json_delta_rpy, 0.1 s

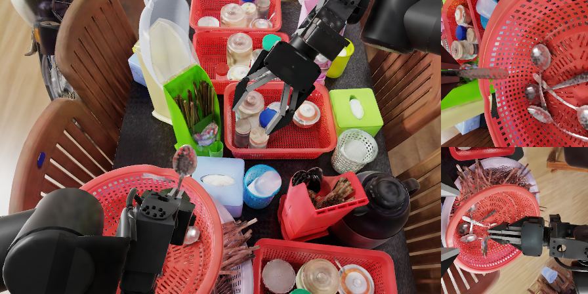R 419 -107 421, -34 69 -64, 67 65 35, 58. L 366 48 309, 56 -23 -80, 53 84 13, 8. Camera 142 35 880, 46 -14 -88, -30 -95 0

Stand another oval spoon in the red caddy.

{"right": {"position": {"x": -1.3, "y": 3.4, "z": -3.2}, "rotation": {"roll": -0.1, "pitch": 0.0, "yaw": -0.1}, "grip": 0.56}, "left": {"position": {"x": 5.5, "y": -13.7, "z": 7.9}, "rotation": {"roll": 1.1, "pitch": -5.1, "yaw": -4.5}, "grip": 0.00}}
